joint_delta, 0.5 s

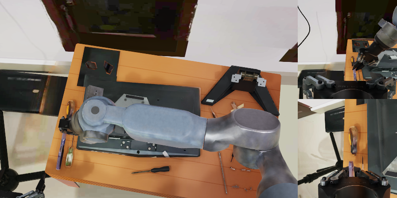R joints -7 88 -53 75 141 -4 57, 417 253 31, 11 45 -88, -22 -86 -47, 13. L joints 112 -78 -72 -136 -19 34 40, 292 327 188, 78 -22 -59, -25 -97 4, 103. Camera 153 29 1135, 29 -3 -96, -12 -99 0

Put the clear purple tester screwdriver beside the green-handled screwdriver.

R493510493476493494484494
